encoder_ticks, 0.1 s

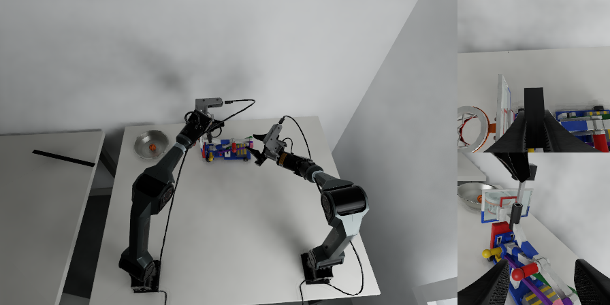R joints 7 99 -49 -65 -46 27, 419 -103 205, 64 72 -28, 77 -58 26, 56. L joints -30 121 -117 19 54 -35, 504 75 225, 64 -6 -77, -3 -100 5, 14. Camera -187 15 1029, 57 -2 -82, -4 -100 -1
2124,3169,1487,1308,1524,2359,56,1705,3423,713,2263,2666,1644,14

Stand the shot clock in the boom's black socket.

2124,3169,1487,1308,1524,2359,56,1706,3419,728,2266,2654,1639,0
